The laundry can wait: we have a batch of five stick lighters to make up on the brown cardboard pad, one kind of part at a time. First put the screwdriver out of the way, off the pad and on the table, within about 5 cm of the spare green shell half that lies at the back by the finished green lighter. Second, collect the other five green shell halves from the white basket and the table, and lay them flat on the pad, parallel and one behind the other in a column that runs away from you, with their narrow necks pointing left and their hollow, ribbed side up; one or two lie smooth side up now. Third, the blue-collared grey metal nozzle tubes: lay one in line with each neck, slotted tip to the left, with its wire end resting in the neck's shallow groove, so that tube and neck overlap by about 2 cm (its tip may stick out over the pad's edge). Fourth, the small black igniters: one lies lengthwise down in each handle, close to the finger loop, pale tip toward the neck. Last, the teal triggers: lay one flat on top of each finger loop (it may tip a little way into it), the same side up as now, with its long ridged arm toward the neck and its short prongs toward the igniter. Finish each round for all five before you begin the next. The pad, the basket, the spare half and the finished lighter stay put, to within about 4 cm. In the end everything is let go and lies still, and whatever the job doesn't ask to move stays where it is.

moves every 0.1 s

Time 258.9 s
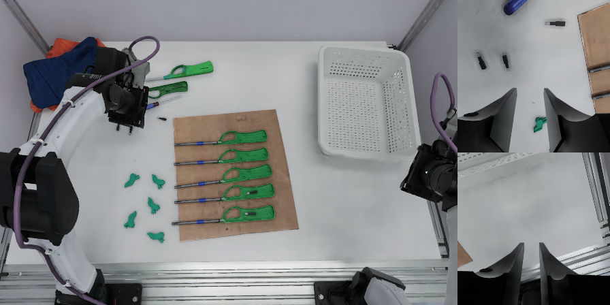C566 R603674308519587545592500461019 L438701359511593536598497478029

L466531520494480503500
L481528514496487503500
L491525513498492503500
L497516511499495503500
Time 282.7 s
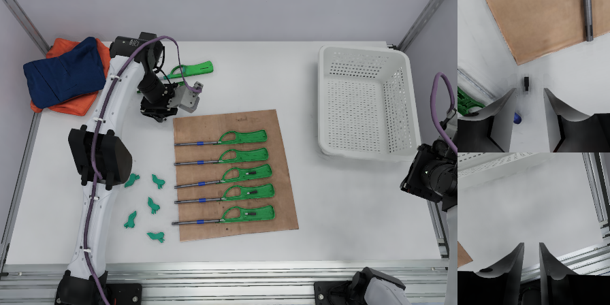C566 R603674308519587545592500461019 L456710370533593488474496403028

L500457498509500498500
L499445496512500498500
L501467503510500498500
L503498510507500499500
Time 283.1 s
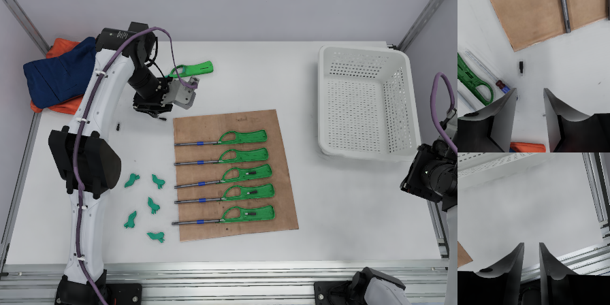C566 R603674308519587545592500461019 L455696367535594494474504403028

L503531512501500500500
L502553509495500502500
L502548510495500502500
L502543510496500502500
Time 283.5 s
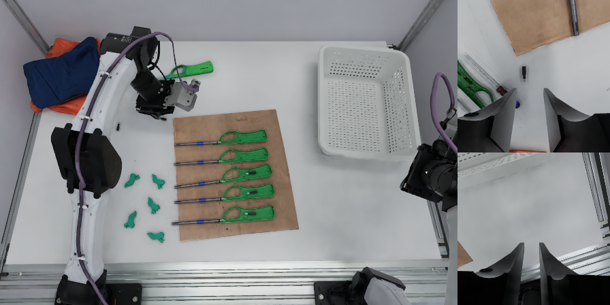C566 R603674308519587545592500461019 L455702368535594493474502403028

L502532508497500501500
L501519507
L502512508
L502512508
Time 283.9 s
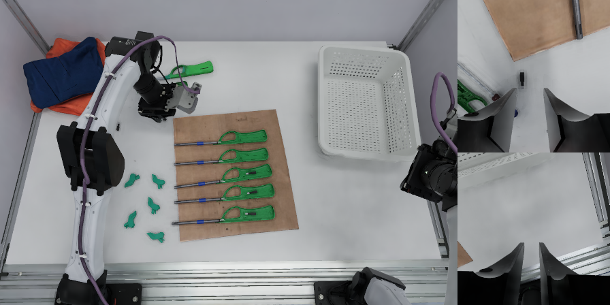C566 R603674308519587545592500461019 L455707368534594490474499403028

L502512507
L502513507
L501514505
L501512503
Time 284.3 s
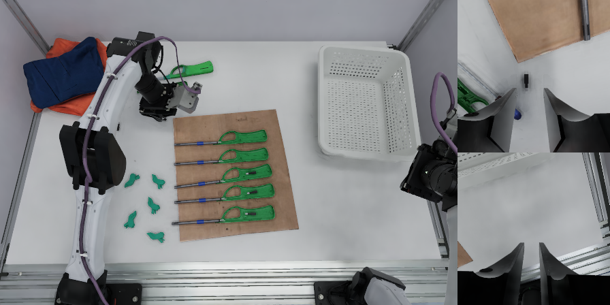C566 R603674308519587545592500461019 L456709370534594490474499403028

L500506501
hold
L499498500
L499498499
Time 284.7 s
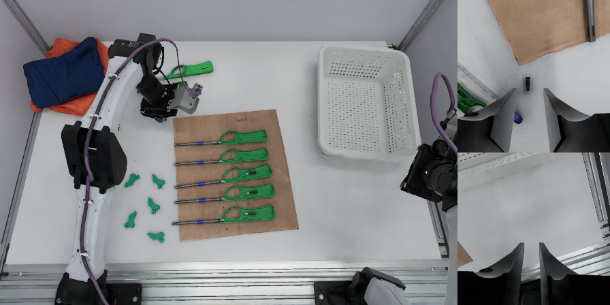C566 R603674308519587545592500461019 L456711370534594491474500403028

L499498499
L501506501
L503514504500501501500
L502518503
L501521502498501501500
L501518501
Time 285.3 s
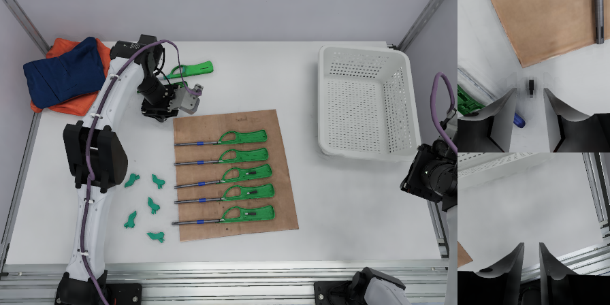C566 R603674308519587545592500461019 L456713372534594491474500403028

L500516499497500501500
L500511500
L501505501499501501500
L501502502
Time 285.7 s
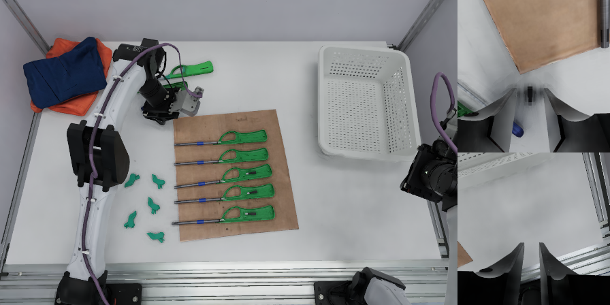C566 R603674308519587545592500461019 L456716372534594490474499403028

L501502501
L500504495
L499504494497500501500
L499504496
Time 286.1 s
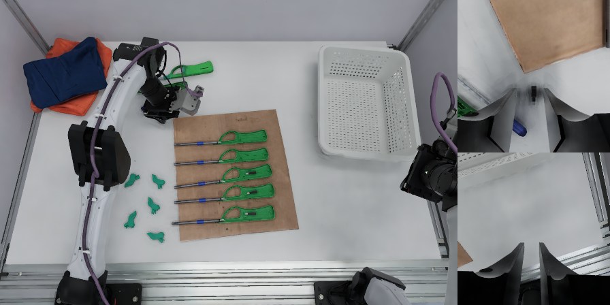C566 R603674308519587545592500461019 L456716372534594490474499403028

L500503497
L500502498
hold
hold
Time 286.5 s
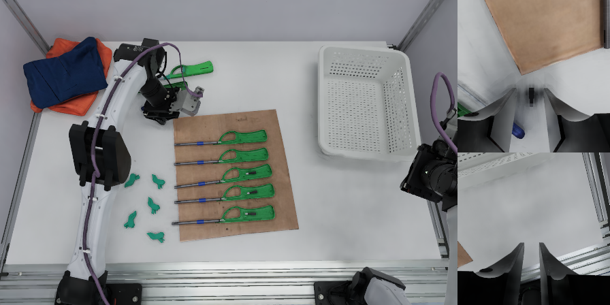C566 R603674308519587545592500461019 L456717372534593489474497403028

hold
L500500500500500501472
L500500500500500501472
L500500500500500500483
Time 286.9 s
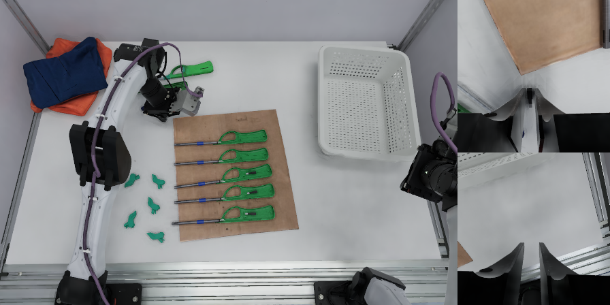C566 R603674308519587545592500461019 L456717372534593488474497403006

L500500500501500500495
L501500500501500500495
L500500500500500500495
L500492500502500500495
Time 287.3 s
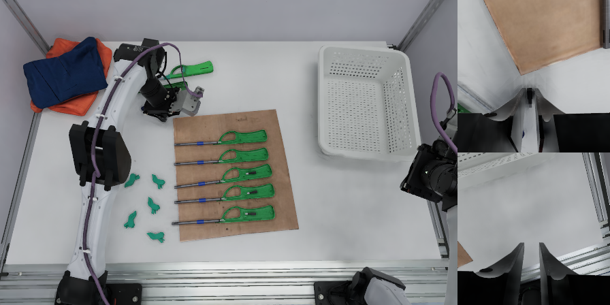C566 R603674308519587545592500461019 L456717372534593488474497403006

L501483500503500500495
L509468495505499499495
L517452490508498499495
L538448479508494499495
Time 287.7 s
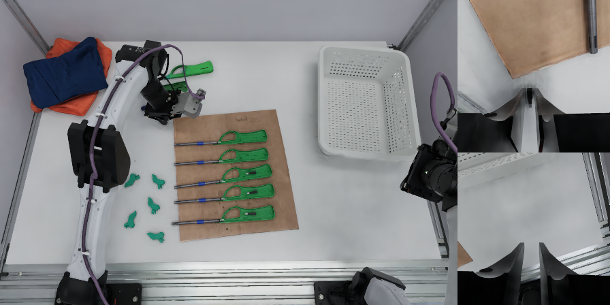C566 R603674308519587545592500461019 L457716369533593486475495403006

L556445477511491498495
L570452474511488497495
L575464472509486496495
L573472472507483494495
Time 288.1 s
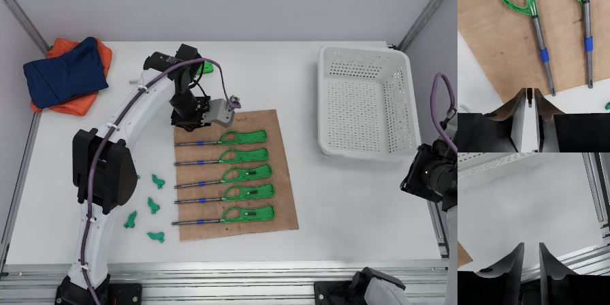C566 R603674308519587545592500461019 L480705356532594492479498402006

L570475472506481493495
L569473473506480492495
L571468474506479490495
L568475478505480490495
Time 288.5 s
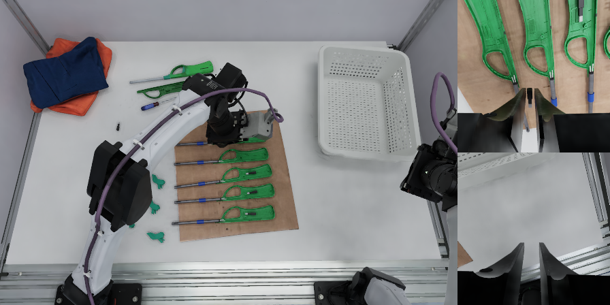C566 R603674308519587545592500461019 L502704344535594496491499400006

L563485480502481491495
L544501493501485494495
L530515505500488496495
L518521515500491498495
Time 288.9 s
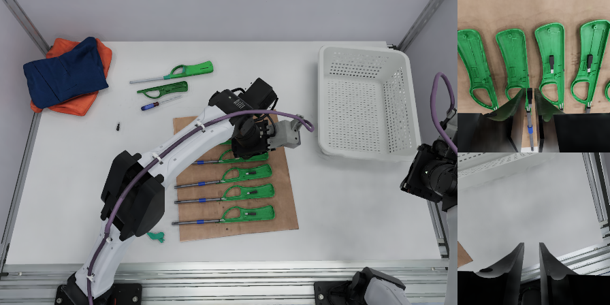C566 R603674308519587545592500461019 L516705336537593497501497400006

L511524517500493499495
L507512516502495499495
L506499516504496497495
L507490517506497495495
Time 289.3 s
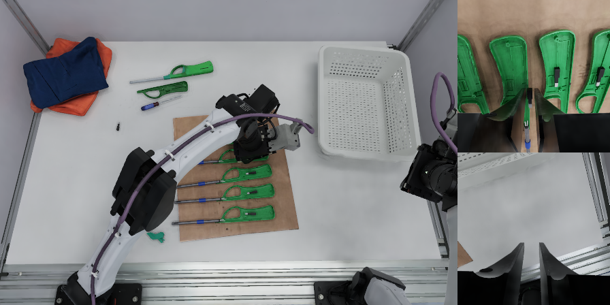C566 R603674308519587545592500461019 L516712337534594495504493400006

L506490517505497495495
L506491516505497495495
L506490515505497495495
L506491513505498496495
